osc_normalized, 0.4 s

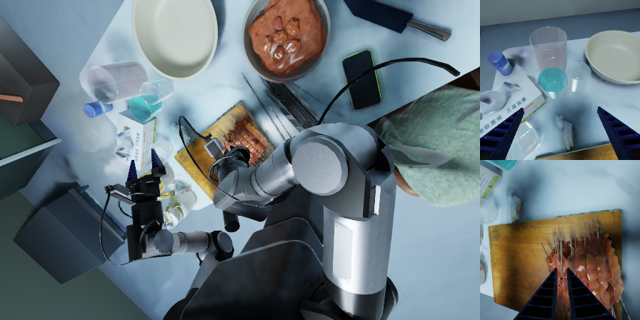R 293 11 129, 34 35 -87, 1 -93 -37, 15. L 443 230 240, 83 -10 -56, -13 -99 -2, 103. Camera 392 -399 787, -19 51 -84, -60 -74 -32

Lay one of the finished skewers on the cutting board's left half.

[0.079, 0.065, -0.172, 0.014, 0.011, 0.015, 0.77, 0.000, 0.000, 0.000, 0.000, 0.000, 0.000, -1.00]
